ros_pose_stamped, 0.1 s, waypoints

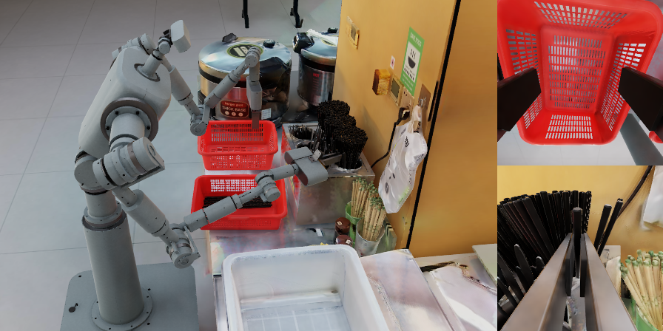R 692 -32 278, 94 35 -4, 34 -92 -20, 5. L 456 412 197, 0 -1 -100, 0 -100 1, 88. Camera 168 -1551 1320, 11 82 -56, 99 -13 0
right_pose: {position: {x: 0.6918, y: -0.0322, z: 0.2778}, orientation: {x: -0.718, y: -0.057, z: -0.667, w: 0.191}}
right_gripper: {position: 0.0051}
left_pose: {position: {x: 0.4558, y: 0.4124, z: 0.1973}, orientation: {x: 1.000, y: 0.002, z: -0.002, w: 0.004}}
left_gripper: {position: 0.0877}

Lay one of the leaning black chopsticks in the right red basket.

right_pose: {position: {x: 0.6899, y: -0.0293, z: 0.2774}, orientation: {x: -0.720, y: -0.048, z: -0.664, w: 0.195}}
right_gripper: {position: 0.0000}
left_pose: {position: {x: 0.4574, y: 0.4109, z: 0.1990}, orientation: {x: 1.000, y: 0.002, z: -0.001, w: 0.004}}
left_gripper: {position: 0.0876}
